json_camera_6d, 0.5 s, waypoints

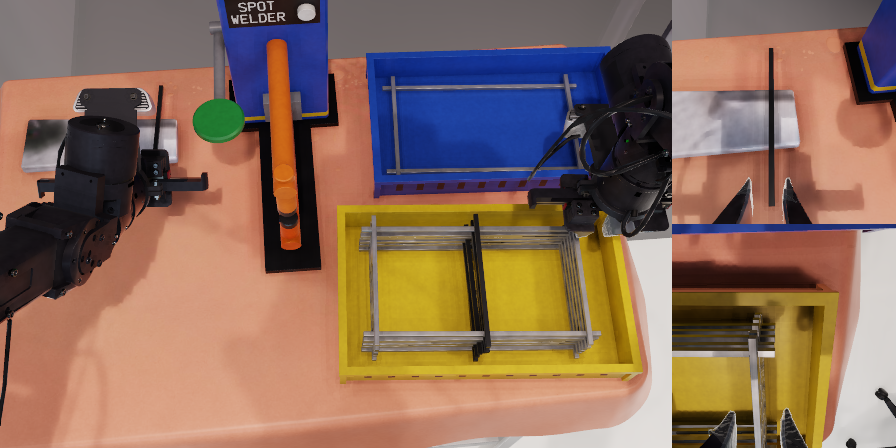R 267 7 834, -1 42 91, 100 0 1, 22. L -215 -65 893, 0 -35 94, 100 -1 -1, 16. Camera 868, 1 -41 -91
{"right": {"position": [0.267, 0.007, 0.834], "rotation": [-0.003, -0.908, 0.420, 1.000, 0.000, 0.006], "gripper": 0.022}, "left": {"position": [-0.215, -0.065, 0.893], "rotation": [-0.008, -0.935, -0.353, 1.000, -0.006, -0.007], "gripper": 0.016}}

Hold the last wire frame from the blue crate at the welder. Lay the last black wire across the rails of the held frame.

{"right": {"position": [0.306, -0.134, 0.934], "rotation": [-0.022, -0.908, 0.419, 1.000, -0.018, 0.013], "gripper": 0.022}, "left": {"position": [-0.215, -0.065, 0.893], "rotation": [-0.008, -0.935, -0.354, 1.000, -0.006, -0.006], "gripper": 0.015}}
